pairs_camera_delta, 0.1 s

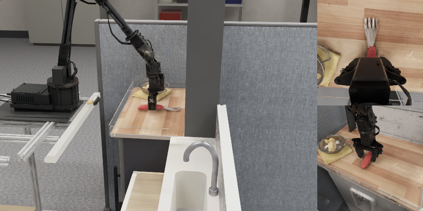R -20 -4 1211, 0 93 37, -3 37 -93, 40. Camera 463, 0 -93 -37

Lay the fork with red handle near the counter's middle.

position x=-1 y=-24 z=-9 rotation rx=+0.0 ry=-0.2 rz=+0.3 grip=+1
